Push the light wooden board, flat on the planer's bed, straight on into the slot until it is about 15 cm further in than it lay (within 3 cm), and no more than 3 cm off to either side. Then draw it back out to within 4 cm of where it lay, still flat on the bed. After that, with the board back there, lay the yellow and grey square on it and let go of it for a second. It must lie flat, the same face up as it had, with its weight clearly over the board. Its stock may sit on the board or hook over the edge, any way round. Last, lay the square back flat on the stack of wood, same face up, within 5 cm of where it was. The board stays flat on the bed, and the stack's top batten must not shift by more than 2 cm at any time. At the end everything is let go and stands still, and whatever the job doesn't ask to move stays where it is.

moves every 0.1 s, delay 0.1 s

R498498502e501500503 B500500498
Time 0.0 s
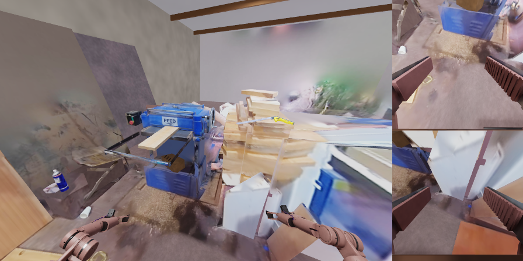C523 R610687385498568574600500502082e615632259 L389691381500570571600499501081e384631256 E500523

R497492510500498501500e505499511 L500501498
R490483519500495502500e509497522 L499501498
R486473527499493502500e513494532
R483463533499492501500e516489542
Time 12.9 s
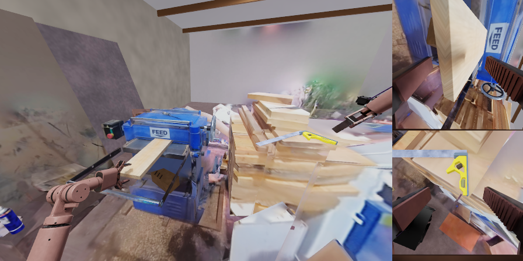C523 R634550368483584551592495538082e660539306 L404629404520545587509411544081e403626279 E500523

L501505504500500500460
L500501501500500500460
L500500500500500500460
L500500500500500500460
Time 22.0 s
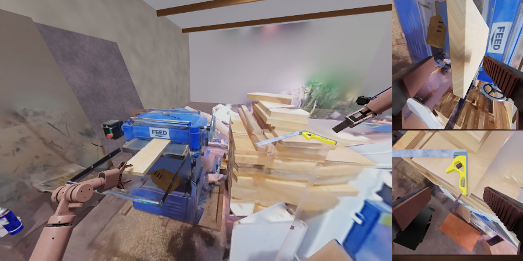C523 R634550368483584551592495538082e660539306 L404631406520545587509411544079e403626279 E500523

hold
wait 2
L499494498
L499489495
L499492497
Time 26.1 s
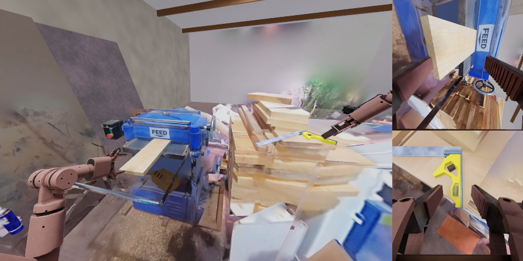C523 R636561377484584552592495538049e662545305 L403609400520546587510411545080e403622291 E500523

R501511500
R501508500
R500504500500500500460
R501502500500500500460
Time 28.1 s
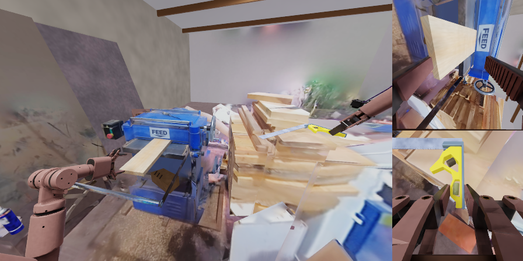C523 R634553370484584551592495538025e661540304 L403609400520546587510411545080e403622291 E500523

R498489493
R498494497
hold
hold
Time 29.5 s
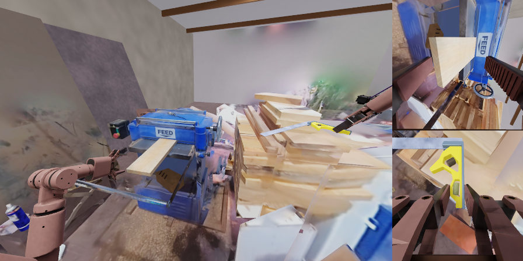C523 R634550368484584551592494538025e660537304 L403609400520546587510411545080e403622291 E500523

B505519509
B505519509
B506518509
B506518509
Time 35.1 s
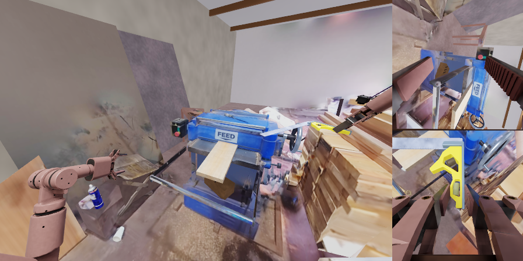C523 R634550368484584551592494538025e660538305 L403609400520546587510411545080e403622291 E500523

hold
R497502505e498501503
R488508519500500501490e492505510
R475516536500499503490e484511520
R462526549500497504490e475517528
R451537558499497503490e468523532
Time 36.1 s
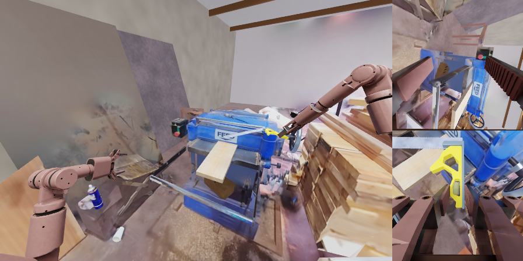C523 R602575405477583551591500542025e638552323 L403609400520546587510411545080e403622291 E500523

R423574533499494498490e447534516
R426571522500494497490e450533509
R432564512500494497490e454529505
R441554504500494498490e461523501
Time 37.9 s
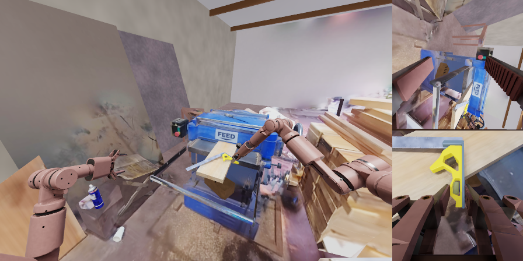C523 R556622420475584548584494554025e607574328 L403609400520546587510411545080e403622291 E500523

R500503500
R500503499
R500503499
R500503500
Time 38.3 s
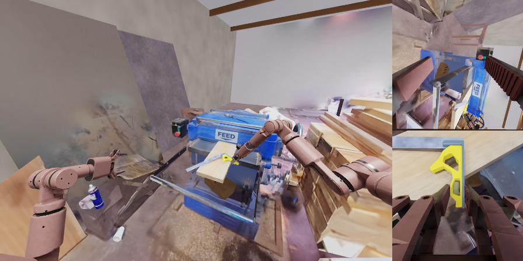C523 R556623419475584548584494554025e607575328 L403609400520546587510411545080e403622291 E500523

R500503500
R500503500
R500503500
R500503500
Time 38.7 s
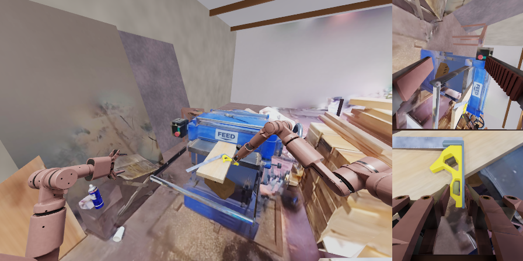C523 R556624419475584548584494554025e607576328 L403609400520546587510411545080e403622291 E500523

R500503500
R500501500499500500540
R500501499499500500540
R500500500500500500540
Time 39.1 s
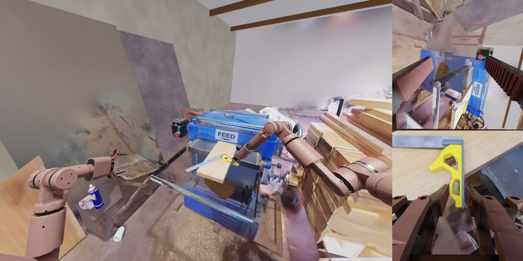C523 R556624420475584547584495554038e607576328 L403609400520546587510411545080e403622291 E500523

R500500500500500500533
R500500500500500500518
R500500500500500500509
hold
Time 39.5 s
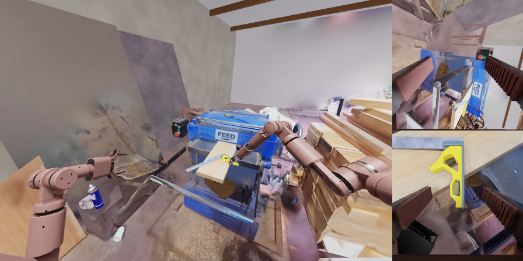C523 R556624420475584548584495554080e607576328 L403609400520546587510411545080e403622291 E500523

hold
hold
hold
hold
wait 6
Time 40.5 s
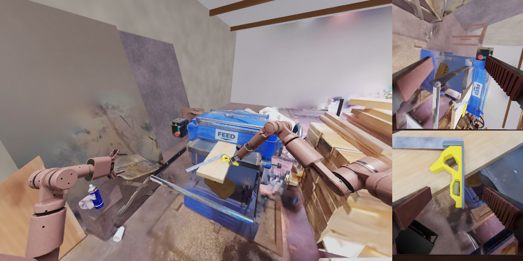C523 R556624420475584548584495554080e607576328 L403609400520546587510411545080e403622291 E500523

hold
hold
hold
hold
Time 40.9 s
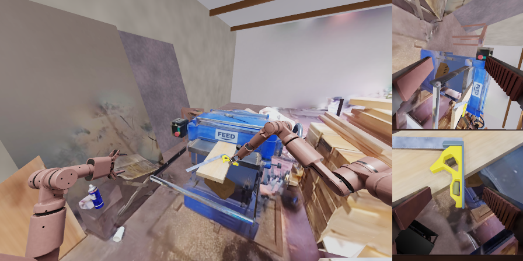C523 R556624420475584548584495554080e607576328 L403609400520546587510411545080e403622291 E500523

hold
hold
hold
R500500500500500500460
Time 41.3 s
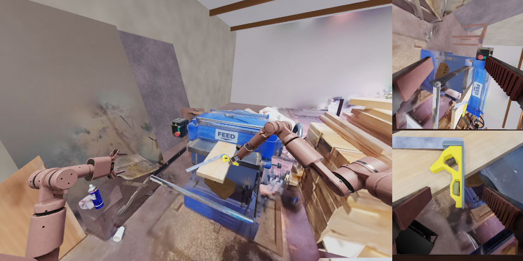C523 R556624420475584548584495554080e607576328 L403609400520546587510411545080e403622291 E500523

R500500500500500500460
R500500500500500500460
R500500500500500500460
R500500500500500500464
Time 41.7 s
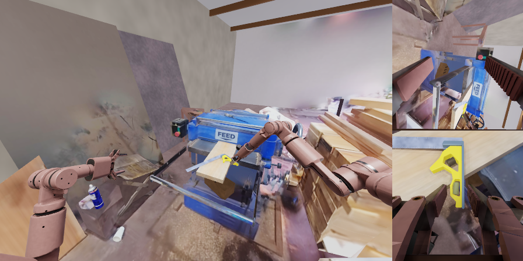C523 R556624420475584548584495554025e607576328 L403609400520546587510411545080e403622291 E500523

R500500500500500500476
R500500500500500500476
R500500500500500500476
R500494500
R500488500
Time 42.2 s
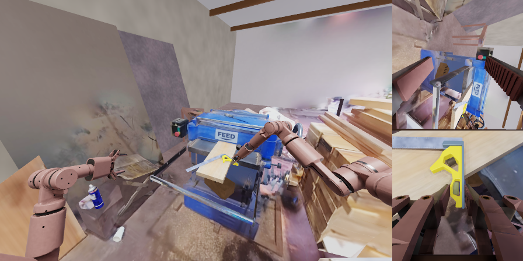C523 R556624419475585547584495554025e607575328 L403609400520546587510411545080e403622291 E500523

R500490500
R500490500
R500488500
R499491501
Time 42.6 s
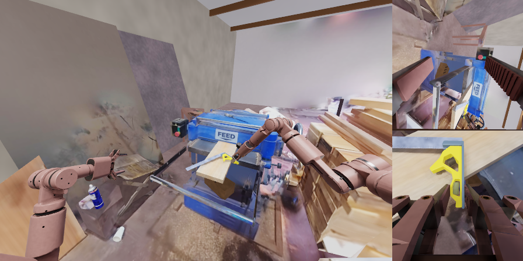C523 R555620419475585547584495554025e607573329 L403609400520546587510411545080e403622291 E500523

R499497501
hold
hold
hold
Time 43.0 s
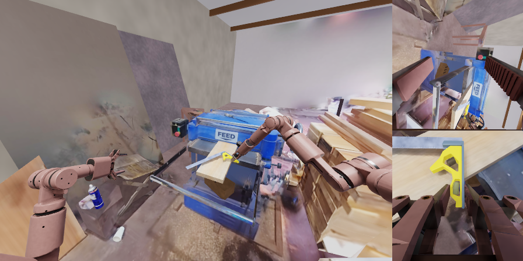C523 R556619419476585547584495554025e607572329 L403609400520546587510411545080e403622291 E500523

R505495500e504498500
R518482501500502501490e513492501
R536465501500504501490e525484501
R552449498501505501490e536476500
R563437491502505502490e546470496
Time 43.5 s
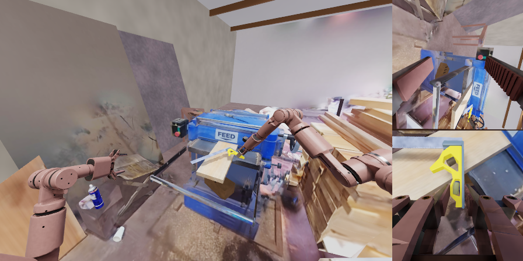C523 R566608419476585547586496551025e614567329 L403609400520546587510411545080e403622291 E500523

R572430482502505502490e552465490
R577426471501505501490e554461484
R578427460501505500490e554459477
R575432449502504499490e554462469
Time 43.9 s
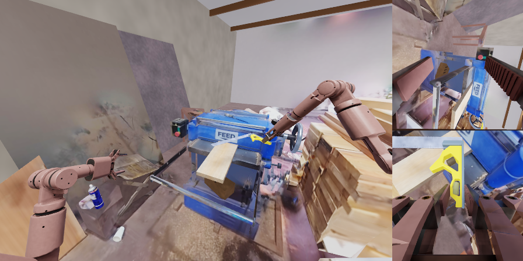C523 R595580408477584550589497545025e635553324 L403609400520546587510411545080e403622291 E500523

R570441441501504499490e550467464
R564451438500504498490e544471461
R555461440500504498490e537477462
R544472446500503498490e530484465
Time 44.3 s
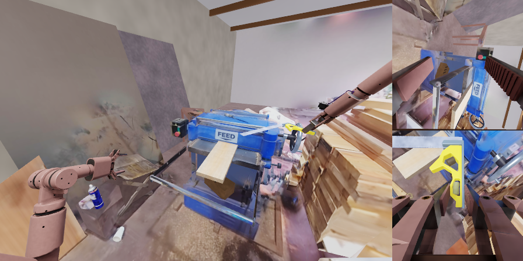C523 R626555380482584551591496540025e655539309 L403609400520546587510411545080e403622291 E500523

R531482458e521490472
R518490475500502499490e512494483
R507496491e504498494
R501499499
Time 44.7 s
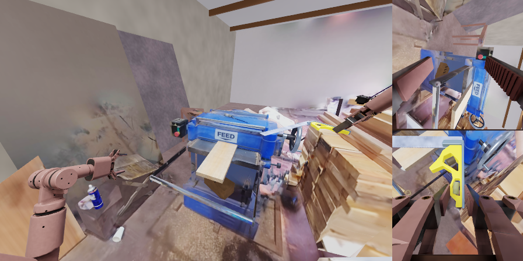C523 R634550368484585551592494538025e662535300 L403609400520546587510411545080e403622291 E500523

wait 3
B499496497
B498491495
B496486493
B495483493
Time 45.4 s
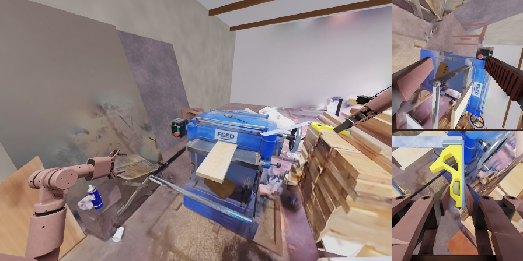C523 R635550368485585551592494538025e663535300 L403609400520546587510411545080e403622291 E500523

B495481492
B494481491
B494481491
B494482491
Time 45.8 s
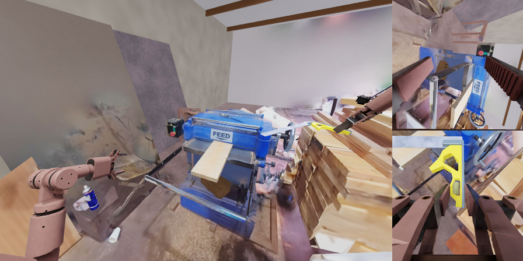C523 R635550368485585551592494538025e662535300 L403609400520546587510411545080e403622291 E500523

B494482491
B494482491
B494482491
B494481491
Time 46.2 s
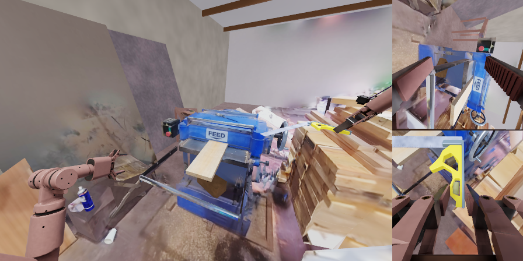C523 R635550368485585551592494538025e662535300 L403609400520546587510411545080e403622291 E500523

B494481491
B494481491
B494482491
B494482492
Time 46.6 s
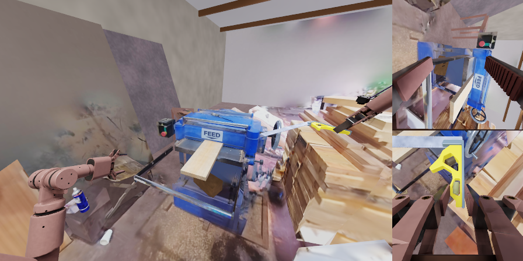C523 R635550368485585551592494538025e662535300 L403609400520546587510411545080e403622291 E500523

B494482492
B494482491
B494481491
B494481491
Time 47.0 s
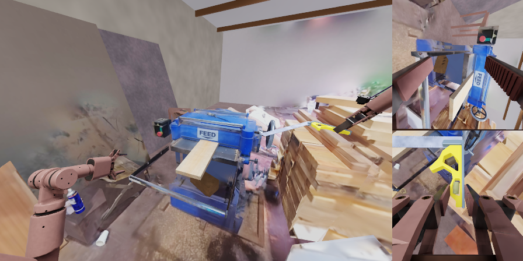C523 R635550368485585551592494538025e662535300 L403609400520546587510411545080e403622291 E500523

B494481491
B494482491
B494482491
B494482491
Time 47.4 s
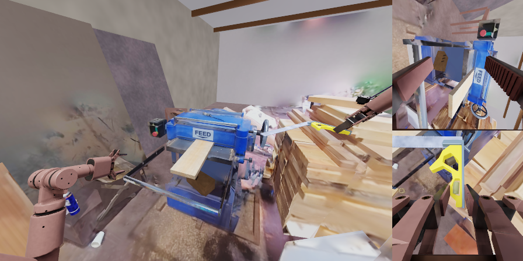C523 R635550368485585551592494538025e662535300 L403609400520546587510411545080e403622291 E500523

B494482491
B494481492
B494481492
B494481491
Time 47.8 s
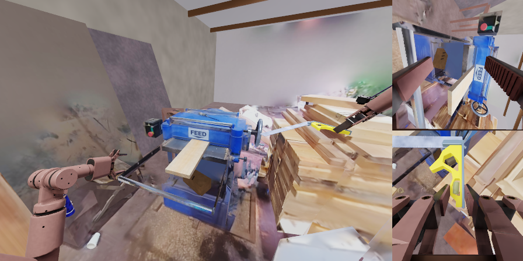C523 R635550368485585551592494538025e662535300 L403609400520546587510411545080e403622291 E500523

B494481491
B494482491
B494482491
B494482491
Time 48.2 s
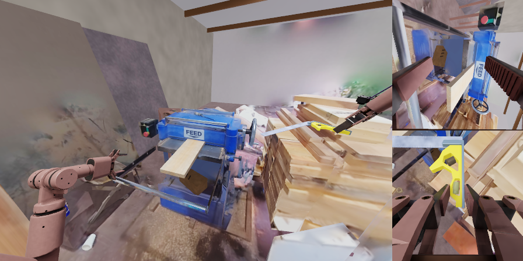C523 R635550368485585551592494538025e662535300 L403609400520546587510411545080e403622291 E500523

B494482492
B494481492
B494481491
B494481491
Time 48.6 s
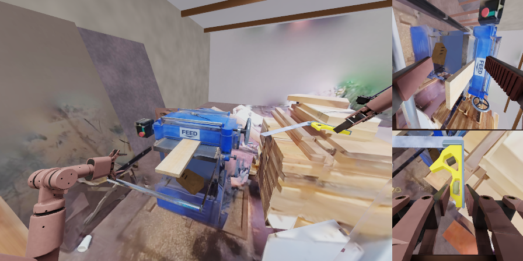C523 R635550368485585551592494538025e662535300 L403609400520546587510411545080e403622291 E500523

B494481491
B494482491
B494482491
B494482492
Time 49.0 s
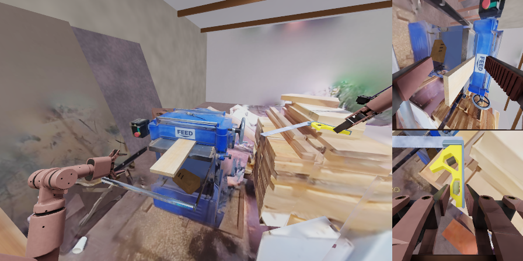C523 R635550368485585551592494538025e662535300 L403609400520546587510411545080e403622291 E500523

B495482492
B495481491
B495481491
B494481491
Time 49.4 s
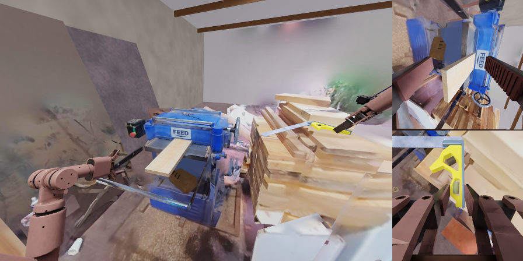C523 R635550368485585551592494538025e662535300 L403609400520546587510411545080e403622290 E500523

B494481491
B494481491
B494482492
B494482491
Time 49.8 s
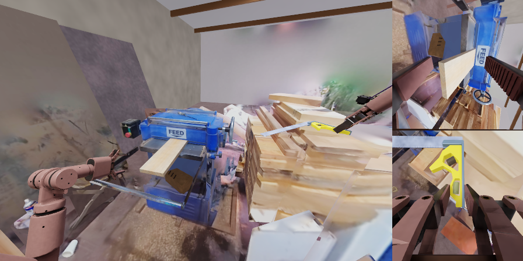C523 R635550368485585551592494538025e662535300 L403609400520546587510411545080e403622291 E500523

B494482491
B494482491
B494481491
B494481492
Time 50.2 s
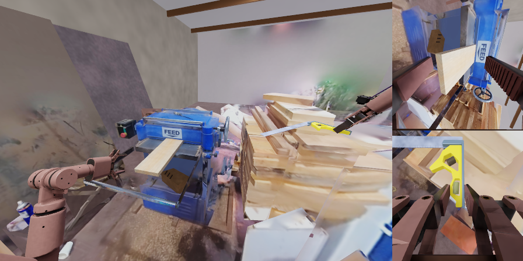C523 R635550368485585551592494538025e662535300 L403609400520546587510411545080e403622291 E500523

B494481492
B494481491
B494481491
B494482491
